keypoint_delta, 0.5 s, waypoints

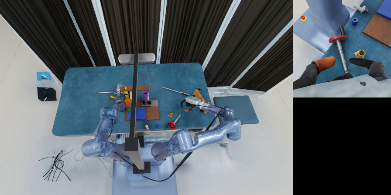R 279 1086 485, -53 75 -41, -59 3 81, 25, tips 3 102 110, -8 124 134, -13 79 74, -29 85 66, -47 88 59. L -231 1260 722, 2 100 -1, 10 1 99, 17, tips -3 104 109, 14 123 133, 23 76 91, 36 82 75, 55 87 71. Camera 1265, -1 88 48, 100 1 0

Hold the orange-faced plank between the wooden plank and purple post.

R500500500503500496497500504t500500499i500499500r500500500l500500500 L500477499498500483501500517i500499500
